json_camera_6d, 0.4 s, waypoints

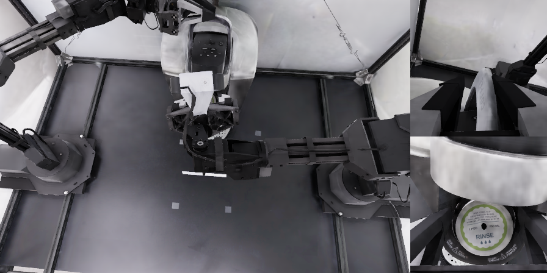R 1 -87 565, 1 -62 79, 99 -9 -8, 59. L 10 -264 514, 99 12 1, -9 78 -62, 24. Camera 786, 0 -36 -93
{"right": {"position": [0.001, -0.087, 0.565], "rotation": [-0.115, -0.784, -0.610, 0.993, -0.085, -0.077], "gripper": 0.059}, "left": {"position": [0.010, -0.264, 0.514], "rotation": [0.085, -0.610, -0.788, -0.089, 0.783, -0.616], "gripper": 0.024}}

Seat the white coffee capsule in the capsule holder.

{"right": {"position": [0.001, -0.078, 0.551], "rotation": [-0.115, -0.784, -0.610, 0.993, -0.085, -0.077], "gripper": 0.059}, "left": {"position": [0.010, -0.264, 0.514], "rotation": [0.085, -0.610, -0.788, -0.090, 0.783, -0.615], "gripper": 0.024}}
